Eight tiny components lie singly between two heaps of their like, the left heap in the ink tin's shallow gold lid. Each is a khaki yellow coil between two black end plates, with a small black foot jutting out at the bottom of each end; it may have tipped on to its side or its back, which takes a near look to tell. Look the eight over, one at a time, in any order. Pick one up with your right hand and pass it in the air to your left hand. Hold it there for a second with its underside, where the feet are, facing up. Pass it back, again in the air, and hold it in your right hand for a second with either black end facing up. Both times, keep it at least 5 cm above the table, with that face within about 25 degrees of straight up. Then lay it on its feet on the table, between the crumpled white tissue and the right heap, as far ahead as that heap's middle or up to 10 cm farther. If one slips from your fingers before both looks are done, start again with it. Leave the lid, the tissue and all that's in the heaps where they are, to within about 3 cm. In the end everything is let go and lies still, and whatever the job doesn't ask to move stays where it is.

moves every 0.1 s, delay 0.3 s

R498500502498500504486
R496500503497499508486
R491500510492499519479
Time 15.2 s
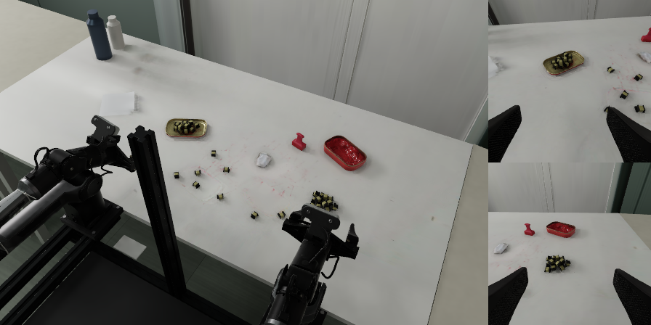C546 R552696392538532587591502460100 L423701455548547574583502445100

R487498516488499527485
R481501527482502536479
R477505534477505540485
R474515540471511537479
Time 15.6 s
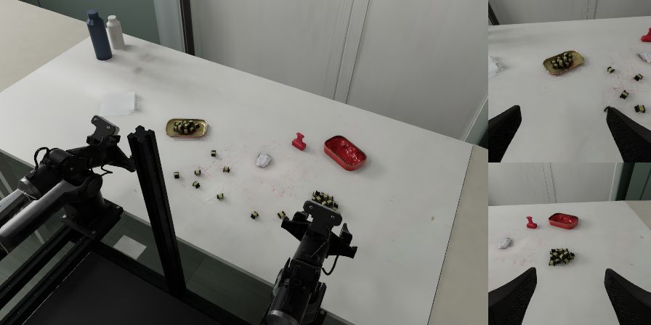C546 R550698394530546583591513460072 L423701455548547574583502445100

R473524543468515532485
R471535542467518524484
R467543539466518519490
R469541530472516512495
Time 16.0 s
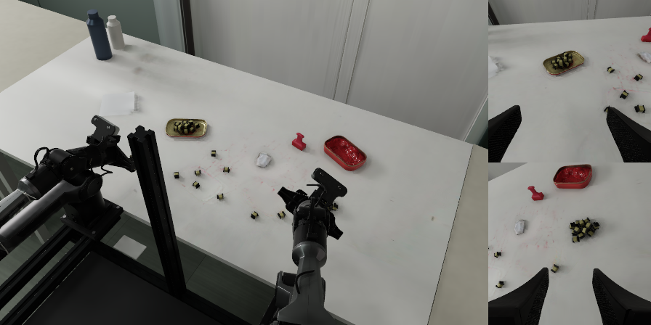C546 R539704405508579560576535445044 L423701455548547574583502445100

R475537521477513506500
R484523512486509503500
R491513507492506500500
R497505503497503500500
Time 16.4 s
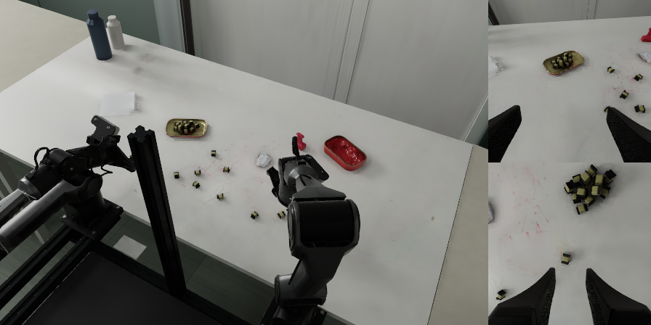C546 R528718414501596528558522422035 L423701455548547574583502445100

R499501502
R501499502
R501499502
R501499502
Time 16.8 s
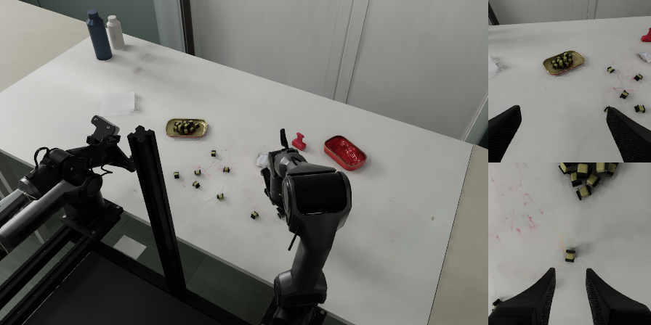C546 R525722415502598521554517417035 L423701455548547574583502445100

R501499502
R501499502
hold
hold
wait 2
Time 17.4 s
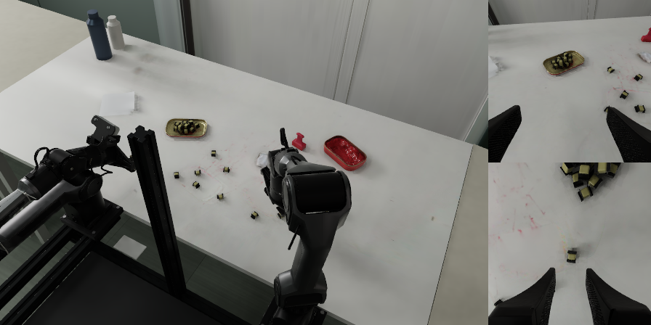C546 R525721416502598522554517418035 L423701455548547574583502445100

R499504501498501499500
R497507502497502500500
R496517502494505500500
R496525502491508500500
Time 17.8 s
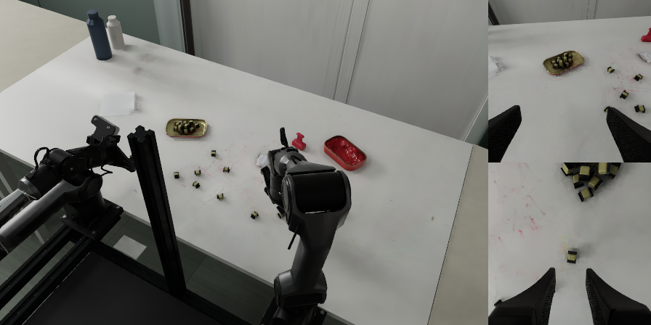C546 R526722416502598521554516418035 L423701455548547574583502445100

R497528501490506499500
R498526501490503499500
R499518500493501499500
R499511499496500500500
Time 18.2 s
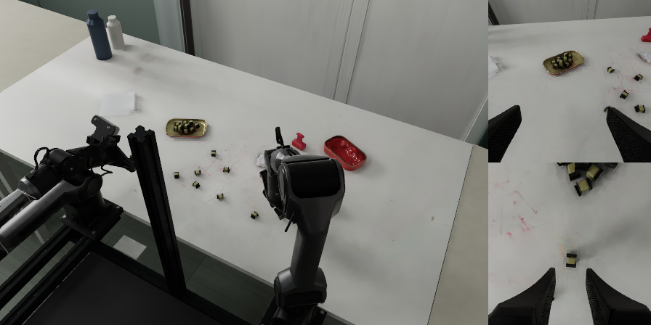C546 R525729416504599512548508413035 L423701455548547574583502445100

R499505499
hold
hold
hold
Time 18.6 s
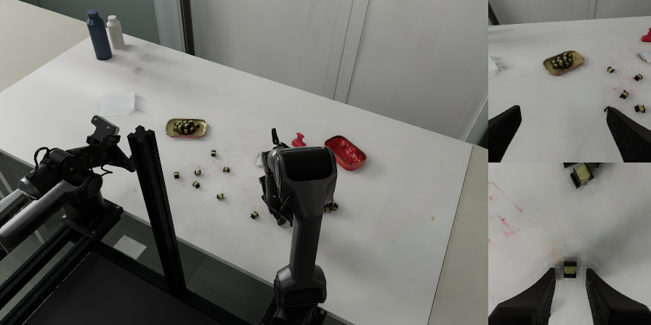C546 R525733416505600505548502412035 L423701455548547574583502445100

hold
R499500500500500500474
R499500500500500500474
R499500500500500500487
hold
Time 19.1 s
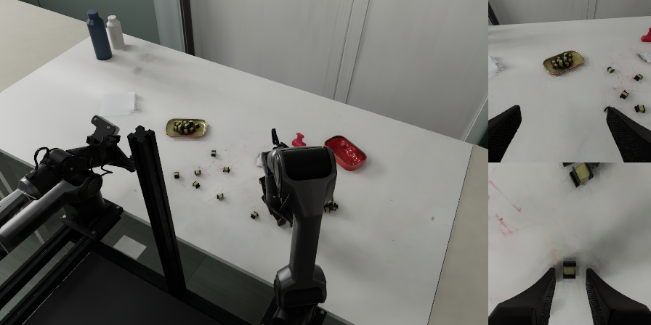C546 R525733416505600505548502412021 L423701455548547574583502445100

hold
hold
R499494501503499500504
R499489502505498501500
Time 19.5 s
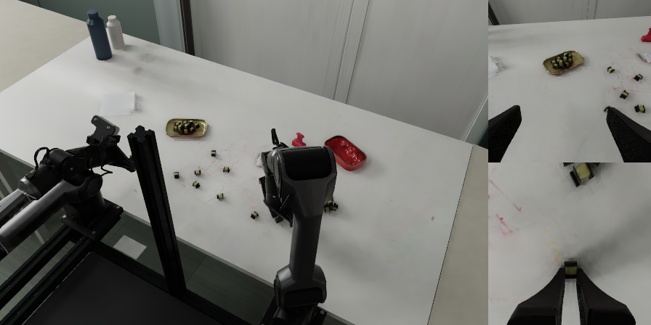C546 R524733416505600505548502412013 L423701455548547574583502445100

R498485504511486500500
R498483504515475498500
R497482506519462494500
R496481509523455491500
R495482512524451488500 L503499499498502502489
R494482513525450485500 L507499498496505504489
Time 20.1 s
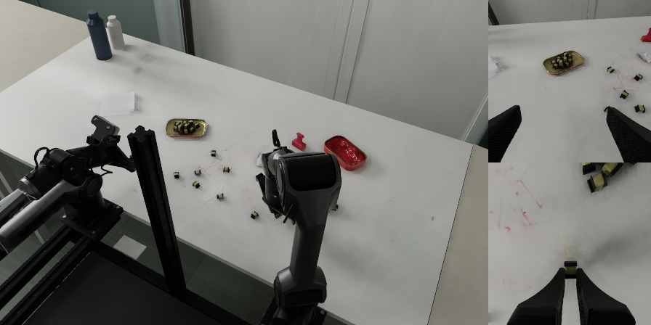C546 R524729418503598520566513426013 L423701455548547574583502445100

R493482515525450482500 L522494495499516508483
R492481515526451480500 L537486493503526509488
R492480517526453477500 L552479492514536509483
R491480517527455476500 L560476491522541509488
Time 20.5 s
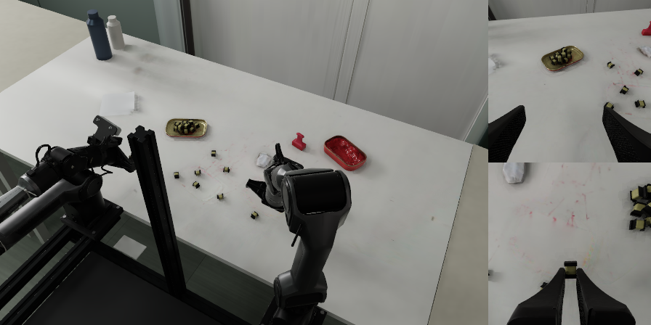C546 R522724423497589545596516476013 L424702454549554569580505440084

R490479518527456474500 L562475491531541508484
R489478519528458472500 L562475492537540507489
R489476521530461471500 L562475493541536505483
R487477522530462470500 L561476492544534504488
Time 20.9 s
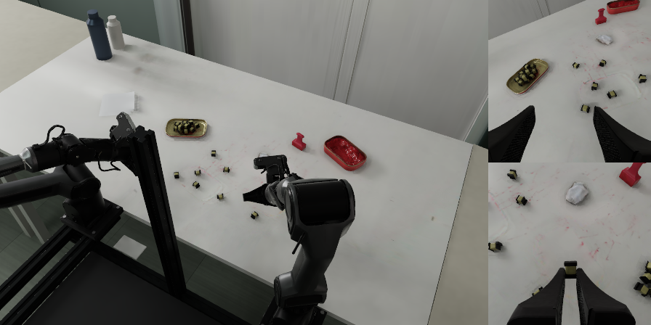C546 R520718431487576564595491531013 L441699451568552552545526415062

R485477524531464469500 L561477494547529503483
R483477525532465469500 L561477496548525501488
R481473530535467469500 L566478501547519498494
R479468536538469470500 L570480503545516496500
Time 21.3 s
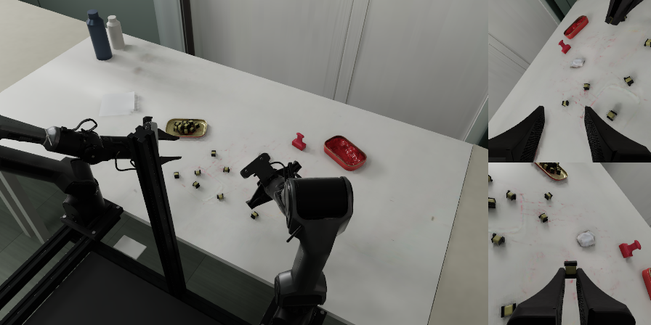C546 R515709440476558578565450557013 L460695447583539539503568426040

R478465538537474475500 L561484505531510495500
R478465538534479479500 L548488507516505495500
R483472529525486487500 L531493505505502496500
R488479521517491492500 L519496503
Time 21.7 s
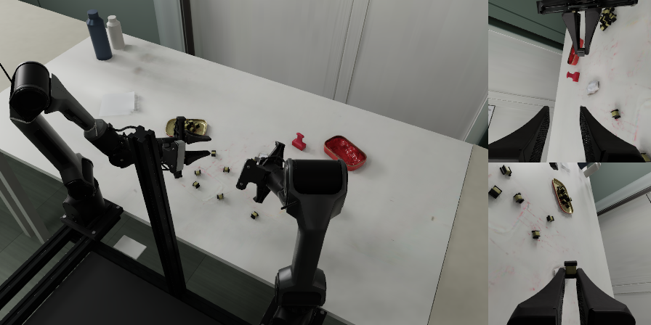C546 R507701451461536585522414547013 L481693448591523535490594467034

R492487510510495497500 L510497501
R495492504505497499500 L507496500
R498495500503498500500 L505495500
R498495500 L505495500
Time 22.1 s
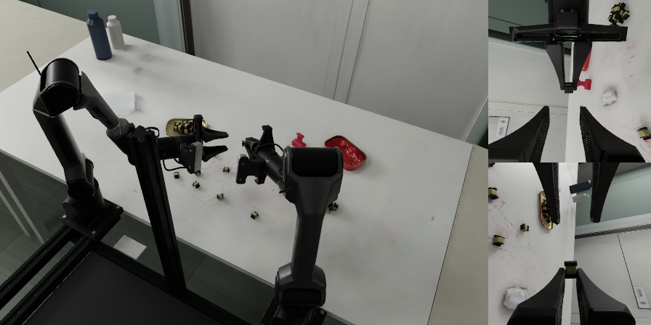C546 R502694459454523586506405529013 L487693450591520535490595471034

R498495500 L504495499
R498495500 L504495500
R499496500 L503497499
R500497500 L502498499
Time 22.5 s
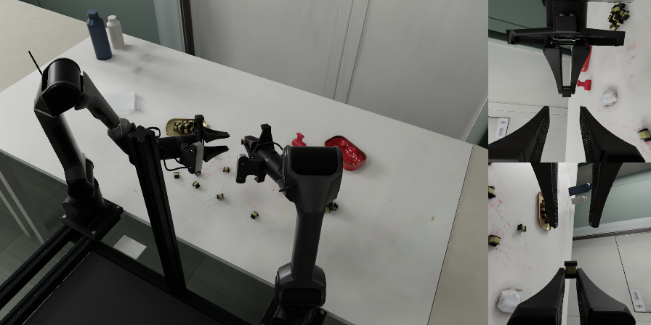C546 R502694460453522585505404528013 L488692450591520535491595471034

hold
hold
hold
hold
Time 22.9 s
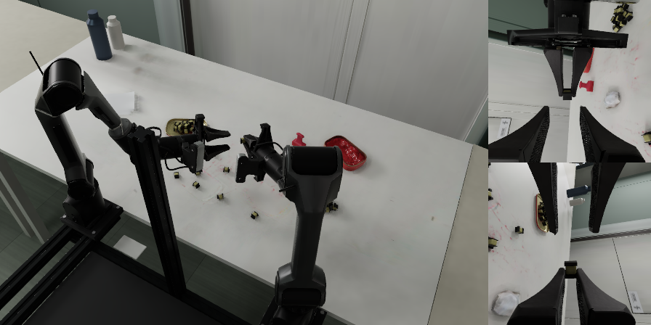C546 R501693459452521585506404527013 L489692450592518535492595471034

L503501500
L505502500
L512503502501499498500
L517504504502498496500
L518503506502498496500
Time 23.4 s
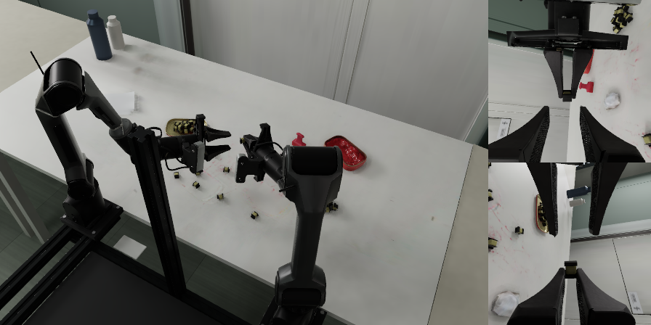C546 R501693459452521585506404527013 L490692449592518534492595471034

L516501507502498497500
L511500506
L506500505
L502500503
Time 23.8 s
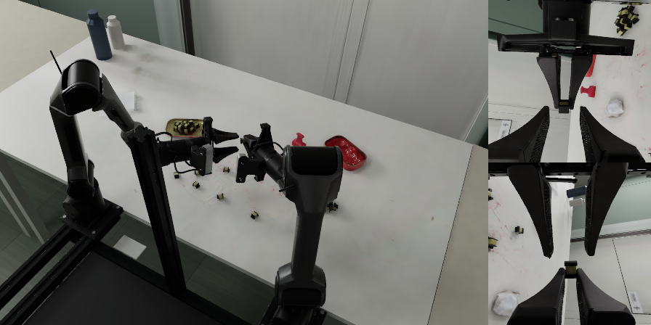C546 R501693459452521585506404527013 L496693450592514535496596472034

L500500503
L499501503
L499501502
L499500503
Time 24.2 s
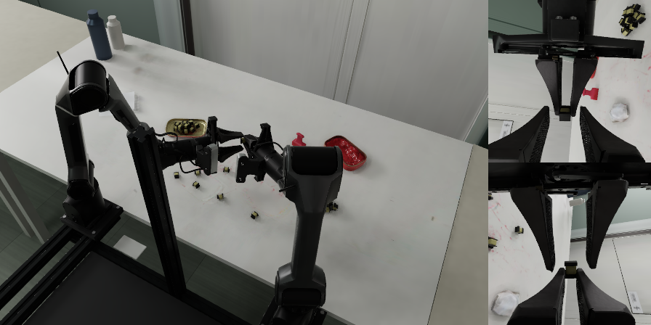C546 R501693459452521585506404527012 L497693451593514535497596472034

L499500502
hold
hold
hold
hold
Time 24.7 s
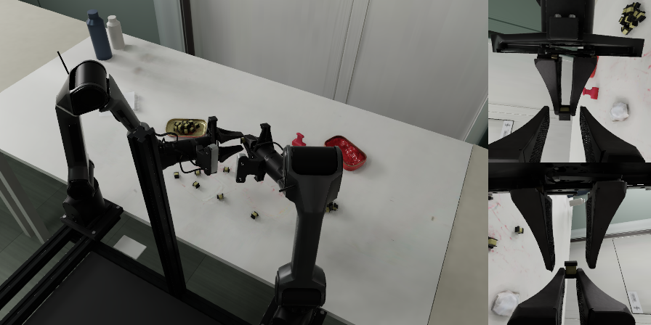C546 R501693459452521585506404527012 L497694451592514536496596473034

L500500500500500500474
L500500500500500500474
L500500500500500500487
hold
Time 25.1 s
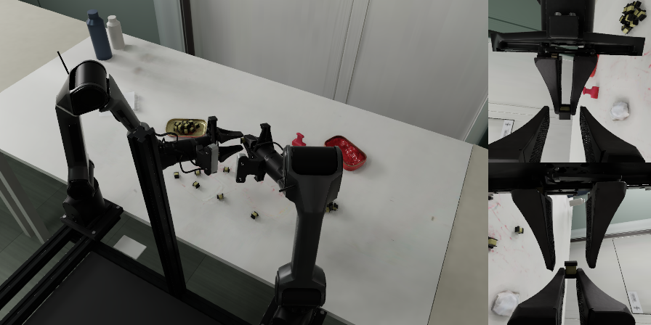C546 R501693459452521585506404527012 L497694451592514536496596473021

hold
hold
R499500500500500500522 L499500500500500500504
R500500500500500500522
R500500500500500500513 L496499500
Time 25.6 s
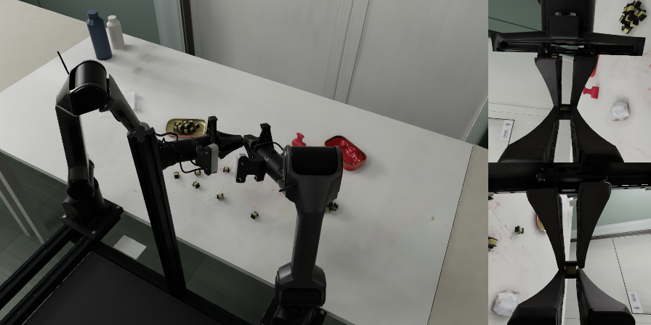C546 R501693459452521585506404527012 L497694451592514536496596473012

L494498500
L489496499486498495500
L485494498472497489500
L486495498456495484500
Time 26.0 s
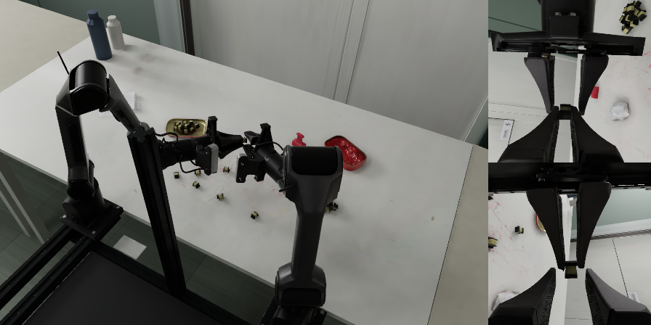C546 R501693459452521585506404527034 L497694451592514536496596473012

L489497498447495481500
L493500498443494480500
L494501498441494480500
L496502498444495481500
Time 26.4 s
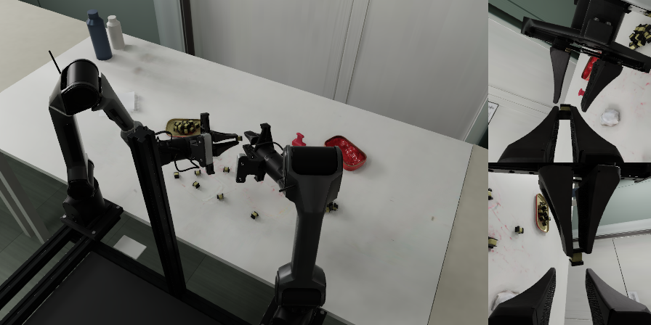C546 R501693459452521585506404527034 L493691452592512537514578439012

L496502498447495482500
L497502497461496487500
L497502497472498491500
L498502498485499496500
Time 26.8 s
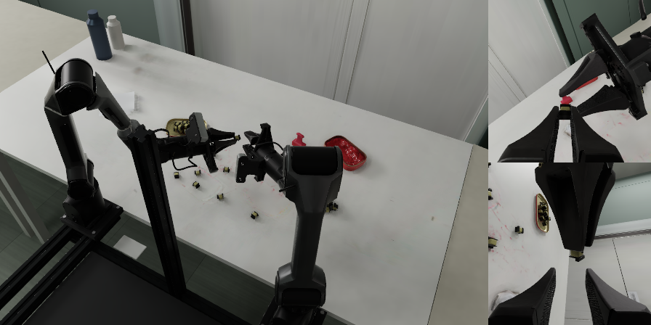C546 R501693459452521585506404527034 L492690453592513537534522408012

L498502498493500499500
L498502497
L498502498
L498501498
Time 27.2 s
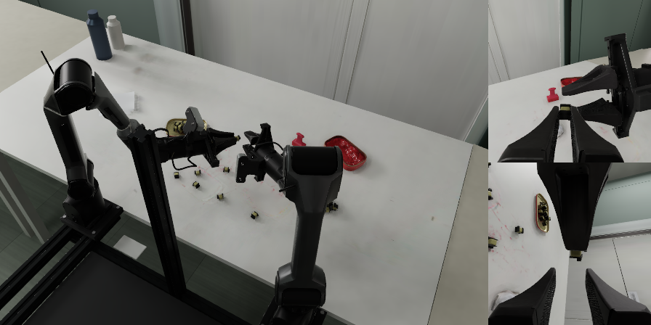C546 R501693459452521585506404527034 L492690453592513537538497407012

L498501498
L498501498
L498502498
hold
hold
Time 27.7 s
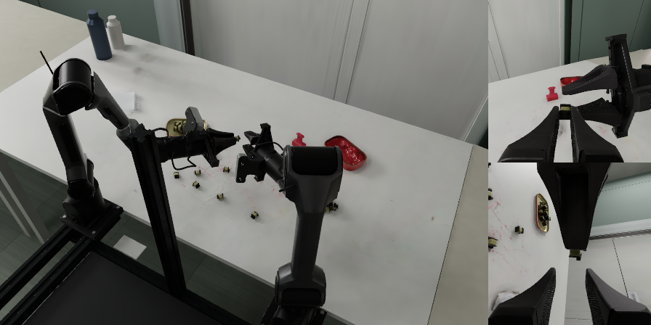C546 R501693459452521585506404527034 L492690453592514537538497408012

hold
hold
hold
hold
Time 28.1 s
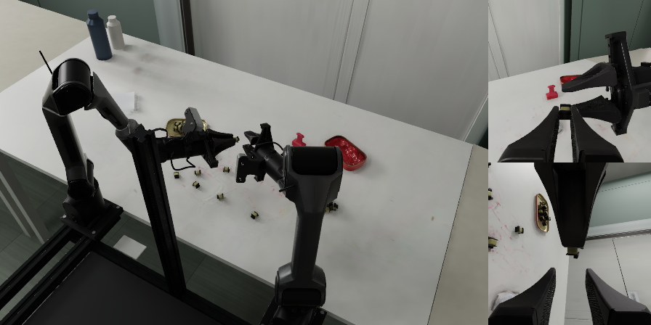C546 R501693459452521585506404527034 L491690452592514537538497407012

hold
hold
hold
hold
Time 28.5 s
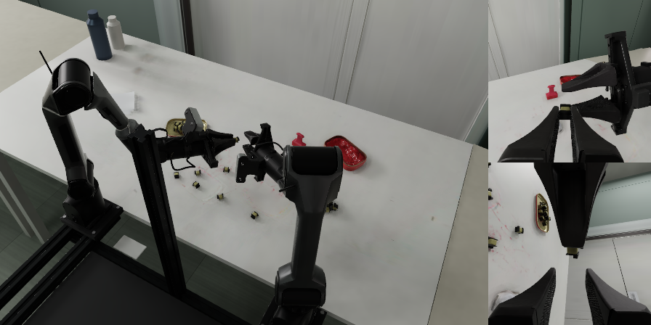C546 R501693459452521585506404527034 L491690452592515537538497407012

hold
hold
hold
L500499500495499498500
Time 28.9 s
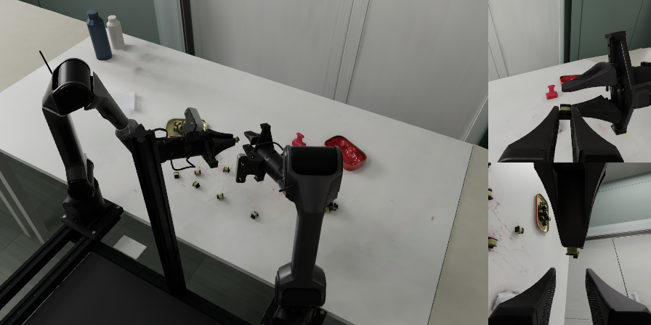C546 R501693459452521585506404527034 L491690452592515537538497407012

L500500500490499496500
L500500501476497491500
L500501500465495487500
L500501500454493483500
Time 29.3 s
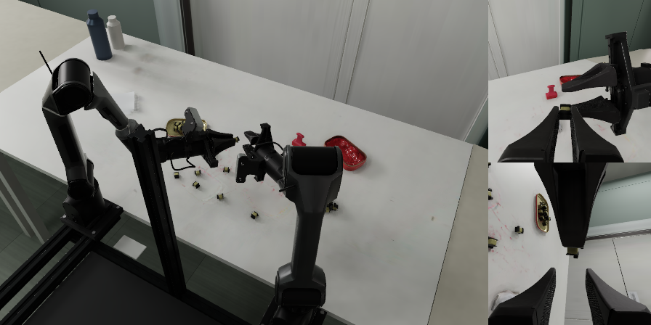C546 R501693459452521585506404527034 L491690452592514537538492408012

L499502501448492481500
L499502501445491480500
L499502501444491480500
L499502501444490481500
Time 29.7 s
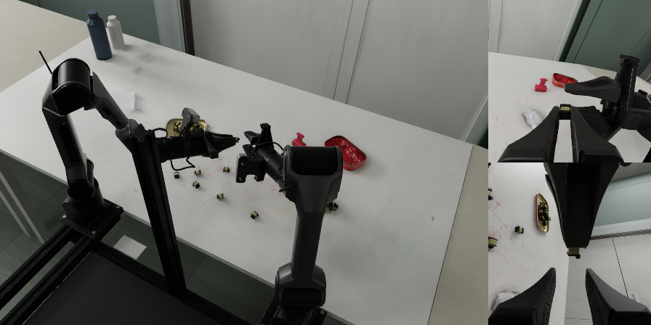C546 R501693459452521585506404527034 L491690453592514537538446425012

L499503500443490481500
L499503500447491482500
L500503501451491482500
L500502501463493487500
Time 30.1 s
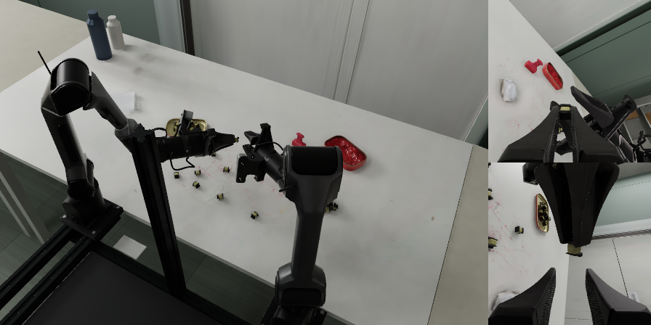C546 R501693459452521585506404527034 L490691454591516539526406478012

L500502500474495491500
L500502500487497496500
L501501500494499499500
hold
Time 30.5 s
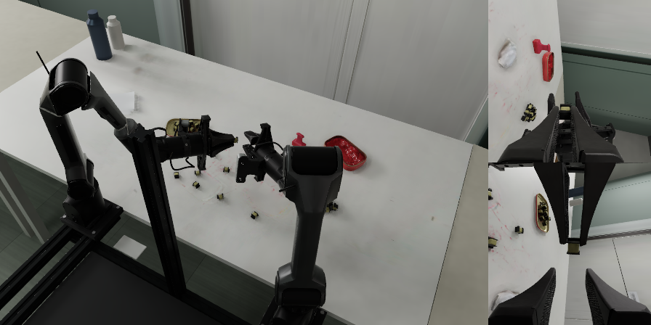C546 R501693459452521585506404527034 L490692454590517539508403525012

hold
hold
hold
hold
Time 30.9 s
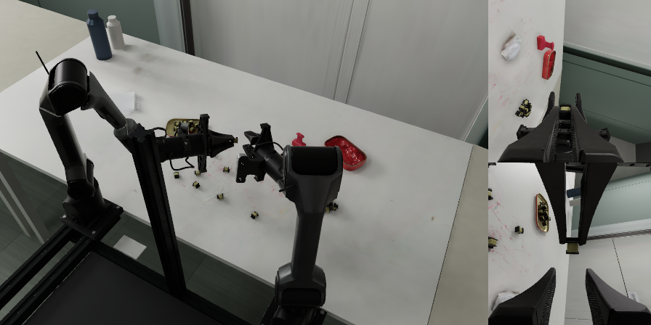C546 R501693459452521585506404527034 L490693454590518539506405530012

hold
hold
hold
hold
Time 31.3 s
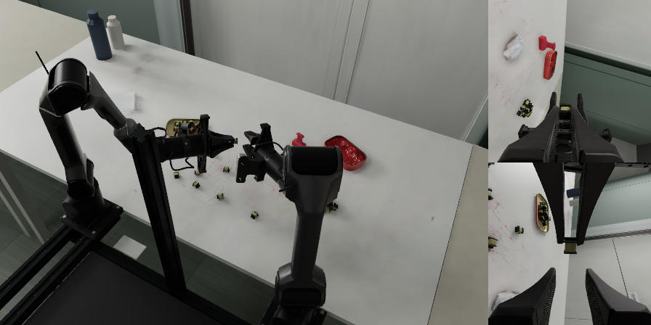C546 R501693459452521585506404527034 L490693454590519539507405531012

hold
hold
L503501502
L506502504501499500500
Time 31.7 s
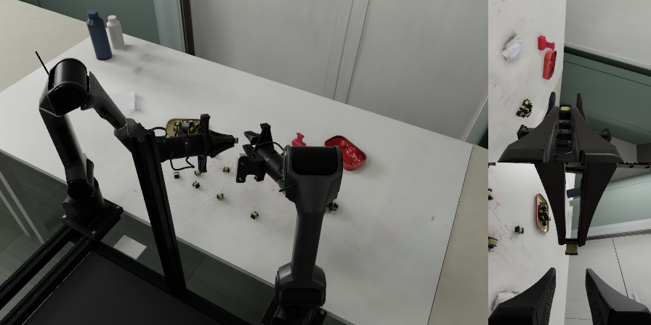C546 R501693459452521585506404527034 L490693454590519539507405530012

L511503506
L514507508
L512507506
L508507505
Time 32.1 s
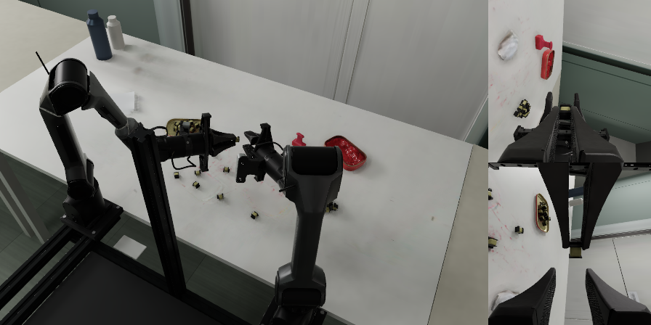C546 R501693459452521585506404527034 L492692454590517539506404529012

L504506502
L502506501
L501505501
L500505501
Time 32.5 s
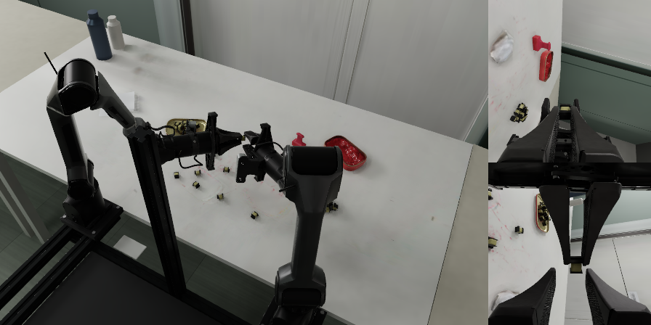C546 R501693459452521585506404527034 L495693456590517540505404529012

L500505500
L500506500
L500505500
L500503500
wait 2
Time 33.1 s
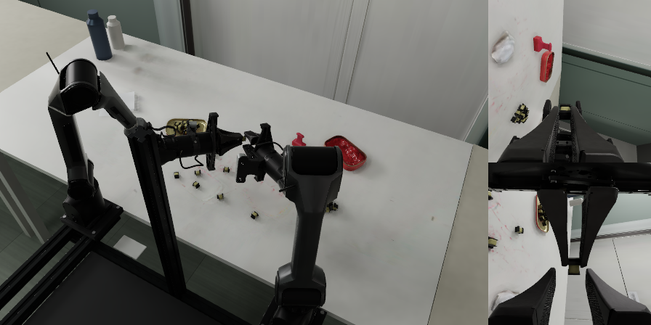C546 R501693459452521585506404527034 L495694456590518540506405529012

hold
R500500500500500500474
R500500500500500500474
R500500500500500500487
hold
